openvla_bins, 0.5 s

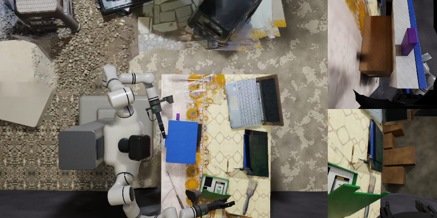R 332 480 1814, 90 -13 43, 43 -4 -90, 62. L 4 151 1907, 28 96 3, 0 3 -100, 6. Camera 1998, -1 3 -100

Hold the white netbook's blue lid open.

128 118 127 126 117 129 255 128 128 129 128 128 128 0
